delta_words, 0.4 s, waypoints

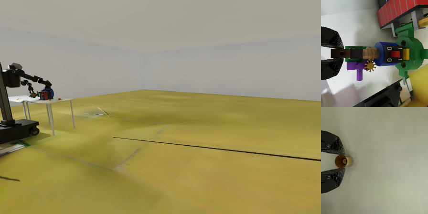R -2379 520 3209, 0 100 1, -90 0 44, 27. L -2930 440 3434, 38 86 -33, -67 1 -74, 18. Camera 562, 0 21 98, 100 0 0

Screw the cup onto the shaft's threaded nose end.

R right 3 up 41 near 1 tipaway 0 close 27 L right 0 close 14
